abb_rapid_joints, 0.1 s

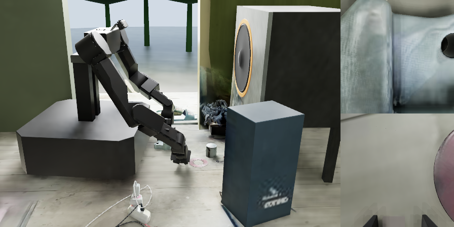R joints -34 9 50 -30 14 48 -7, 415 -64 13, 6 58 -81, 99 -11 0, 34. L joints 17 -27 -46 68 -12 -59 -20, 294 173 28, -4 -30 -95, -99 11 1, 90. Camera 524 -1703 899, -10 93 -34, 99 11 0
T_ROB_R: MoveAbsJ [-33.7,8.7,49.9,-29.8,14.5,48.0,-6.8], vmax, fine, tool0;
T_ROB_R: g_MoveTo 34.0;
T_ROB_L: MoveAbsJ [17.4,-27.3,-45.7,67.7,-12.5,-58.7,-20.1], vmax, fine, tool0;
T_ROB_L: g_MoveTo 89.6;

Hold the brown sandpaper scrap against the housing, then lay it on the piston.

T_ROB_R: MoveAbsJ [-33.3,8.4,50.0,-29.3,14.6,47.7,-6.5], vmax, fine, tool0;
T_ROB_R: g_MoveTo 29.1;
T_ROB_L: g_MoveTo 69.7;
